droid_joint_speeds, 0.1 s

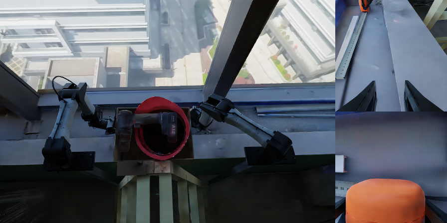R joints 45 194 101 26 13 46, 323 -166 31, 43 10 -90, -5 -99 -14, 76. L joints 1 191 91 -4 61 106, 257 286 109, -11 -88 -46, -99 12 0, 36. Camera -176 23 1351, 40 -2 -92, -3 -100 1

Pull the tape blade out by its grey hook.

[0.00, 0.07, 0.08, -0.01, -0.01, 0.00, 0.25, 0.00, 0.00, 0.00, 0.00, 0.00, 0.00, 0.64]
